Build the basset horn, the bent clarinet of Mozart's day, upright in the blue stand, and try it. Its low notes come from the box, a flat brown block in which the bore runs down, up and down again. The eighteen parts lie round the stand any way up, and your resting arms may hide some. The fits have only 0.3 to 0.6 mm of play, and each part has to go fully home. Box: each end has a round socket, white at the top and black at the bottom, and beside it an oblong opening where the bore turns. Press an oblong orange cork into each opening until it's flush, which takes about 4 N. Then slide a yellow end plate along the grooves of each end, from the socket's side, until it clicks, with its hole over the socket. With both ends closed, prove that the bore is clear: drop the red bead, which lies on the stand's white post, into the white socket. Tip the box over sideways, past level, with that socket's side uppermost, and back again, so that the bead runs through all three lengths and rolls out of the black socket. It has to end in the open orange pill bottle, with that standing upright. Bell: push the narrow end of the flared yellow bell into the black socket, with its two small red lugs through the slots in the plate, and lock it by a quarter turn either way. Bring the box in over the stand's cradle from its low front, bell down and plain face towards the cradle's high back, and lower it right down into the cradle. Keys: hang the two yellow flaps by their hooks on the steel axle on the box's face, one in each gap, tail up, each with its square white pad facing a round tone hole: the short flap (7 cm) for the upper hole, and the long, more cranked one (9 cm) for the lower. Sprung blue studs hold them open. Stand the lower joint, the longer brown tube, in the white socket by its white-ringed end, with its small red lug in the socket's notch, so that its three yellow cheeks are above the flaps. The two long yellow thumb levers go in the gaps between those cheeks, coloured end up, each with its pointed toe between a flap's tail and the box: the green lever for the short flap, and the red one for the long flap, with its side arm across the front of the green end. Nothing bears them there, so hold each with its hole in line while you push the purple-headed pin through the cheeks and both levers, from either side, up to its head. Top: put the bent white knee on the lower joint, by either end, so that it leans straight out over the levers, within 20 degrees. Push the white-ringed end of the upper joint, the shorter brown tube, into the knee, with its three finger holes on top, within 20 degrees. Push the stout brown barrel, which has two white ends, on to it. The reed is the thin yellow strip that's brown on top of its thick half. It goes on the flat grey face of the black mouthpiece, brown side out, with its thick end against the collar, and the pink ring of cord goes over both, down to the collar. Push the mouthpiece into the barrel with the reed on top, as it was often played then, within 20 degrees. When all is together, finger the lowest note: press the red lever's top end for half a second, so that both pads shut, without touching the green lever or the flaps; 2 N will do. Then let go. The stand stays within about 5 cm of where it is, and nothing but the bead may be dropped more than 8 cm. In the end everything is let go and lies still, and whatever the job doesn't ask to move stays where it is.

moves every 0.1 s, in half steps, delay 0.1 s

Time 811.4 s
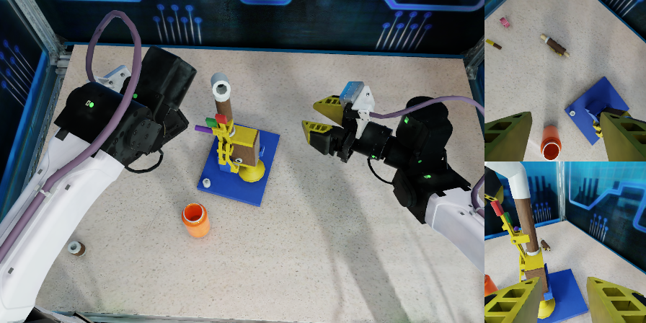C565 R535644345417517552553499585039 L465642334482586548578483560061

L478550509457472465500
L479550508460470464500
L481550507460470464500
L485552505461468461500
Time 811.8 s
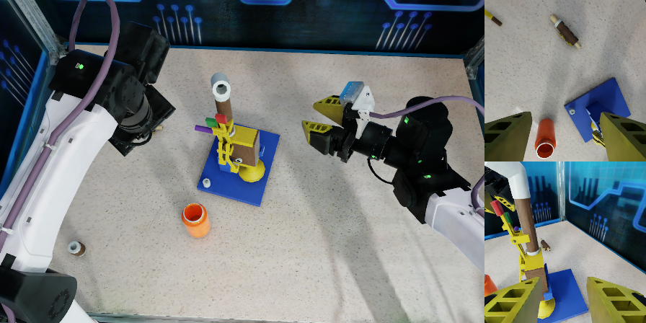C565 R535644345417517552553499585039 L460649339489595530567485573061

L488550508463468460500
L497556512463466460500
L503558516463466460500
L516568519467466463500
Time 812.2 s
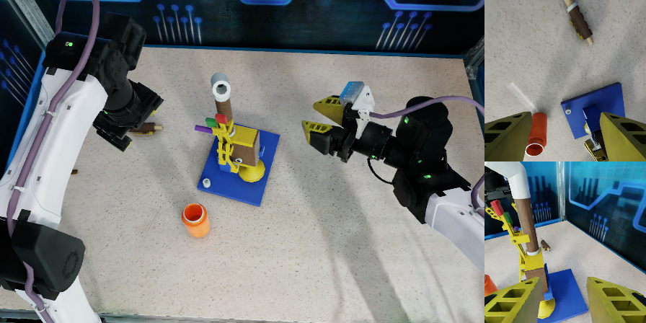C565 R535644345417517552553499585039 L456658344501599515553487584061

L525574519467468465500
L527562516474472468500
L539560521478476473500
L546560527484478477500
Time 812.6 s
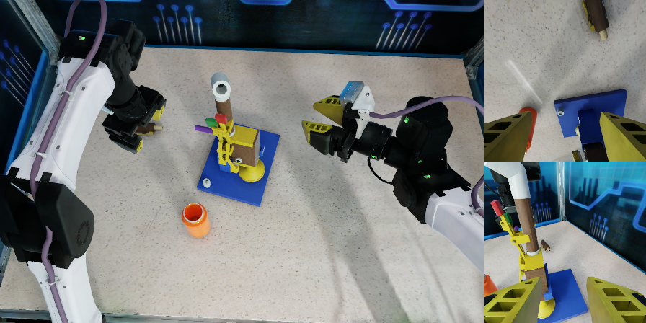C565 R535644345417517552553499585039 L458670348511599501541494591061

L553564532485478478500
L542548522490482483500
L547550520490484483500
L553554517490484483500
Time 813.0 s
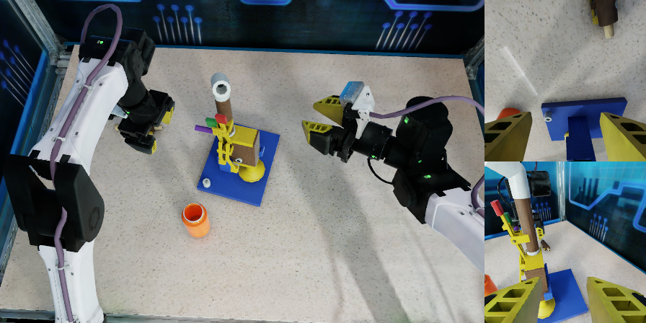C565 R535644345417517552553499585039 L462679352517599498533497594061

L556570515485484483500
L546564507484486485500
L542560500486488489500
L539550494489490490500
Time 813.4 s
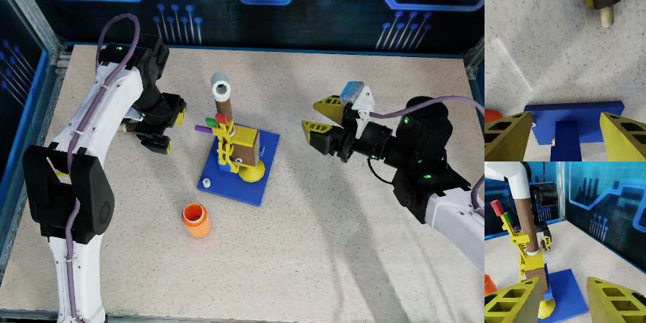C565 R535644345417517552553499585039 L468687355521598497529497596061

L540552492487492491500
L539554488487492491500
L530548488485492492500
L524544486485492492500
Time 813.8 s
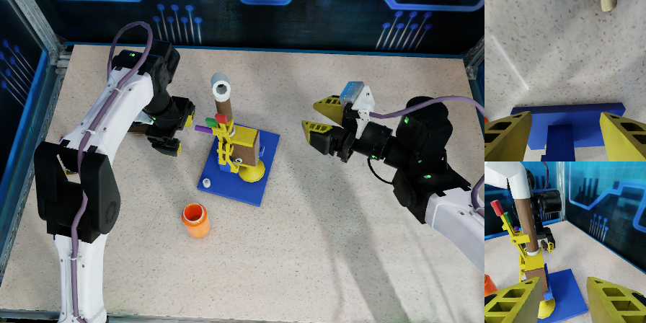C565 R535644345417517552553499585039 L473691356522598498528496596061

L523538487486494494500
L522538485486494494500
L522538481486494494500
L521540479486494494500
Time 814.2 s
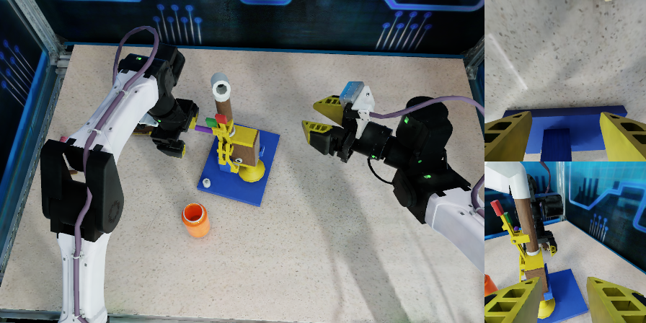C565 R535644345417517552553499585039 L475694357522598498527495596061

L522540481486494494500
L518534482486496494500
L516528483486496494500
L513526481484496494500
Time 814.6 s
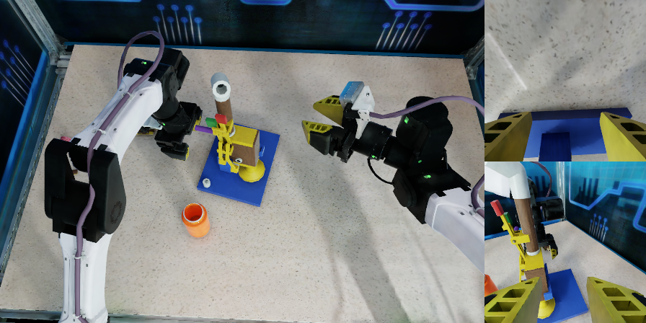C565 R535644345417517552553499585039 L476696357522597498527495596061

L511524481484494494500
L511522481486494494500
L511522481486494494500
L509518482487496495500
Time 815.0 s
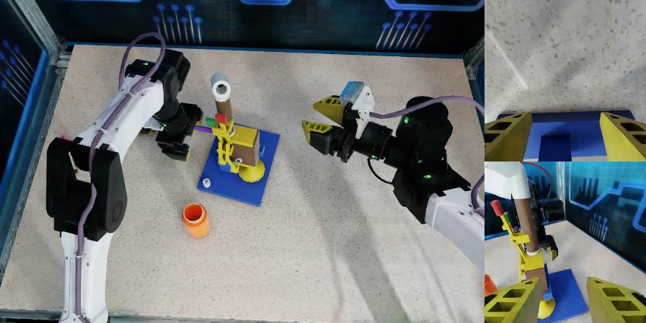C565 R535644345417517552553499585039 L477697356523597497526497596061

L506512484489498496500
L503506488493498499500
L499498489
L498498492
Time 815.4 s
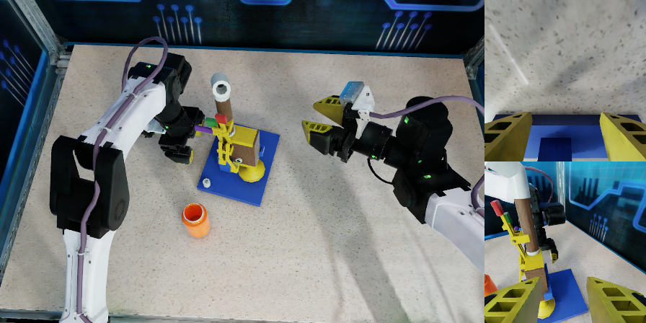C565 R535644345417517552553499585039 L478700355525597494525499597061

L497498493
L497498495
L498498496
hold
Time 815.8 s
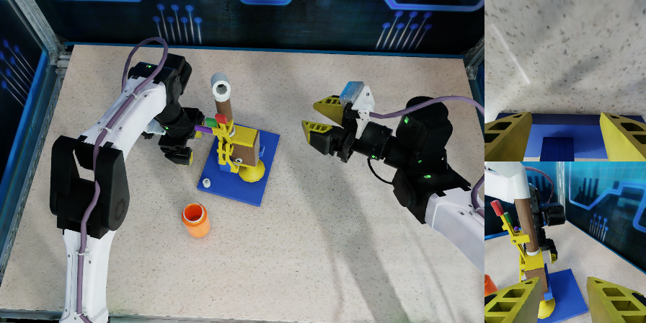C565 R535644345417517552553499585039 L478700354525597493525501597061

hold
hold
L508508498502504499500
L520520495502506499500
L529524495504506498500
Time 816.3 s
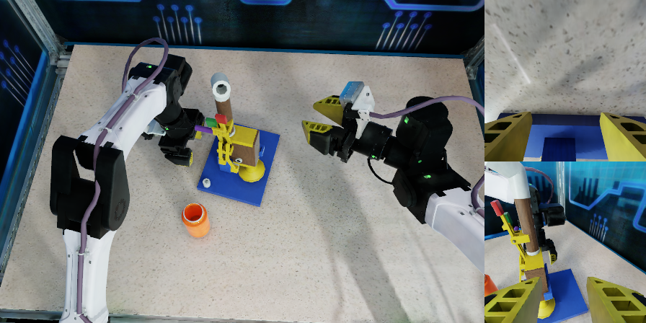C565 R535644345417517552553499585039 L478700353525597491525503597061

L535522503505504497500
L532514511509502496500
L526508516509500496500
L522508509507498497500
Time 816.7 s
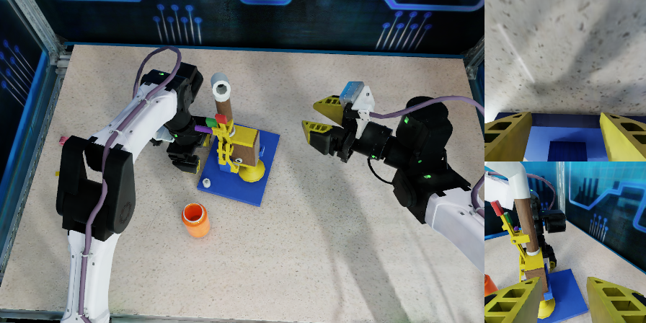C565 R535644345417517552553499585039 L482703350524596489528504596061

L522504505505496496500
L524504495502492495500
L527498491504490494500
L534494488504488494500
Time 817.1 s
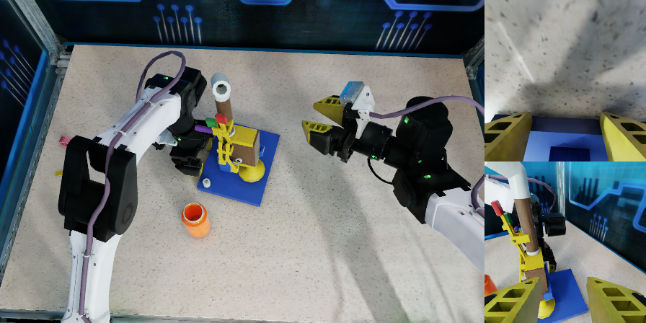C565 R535644345417517552553499585039 L483705349523597488526505596061

L542490482503484492500
L549490477503484492500
L555488471502484490500
L564488467498484487500
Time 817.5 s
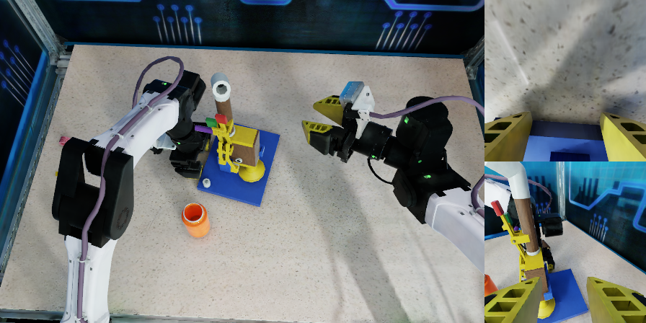C565 R535644345417517552553499585039 L482705348521597493518503598061

L572488465498484486500
L577488465496490482500
L582488463495492480500
L587488460494494478500
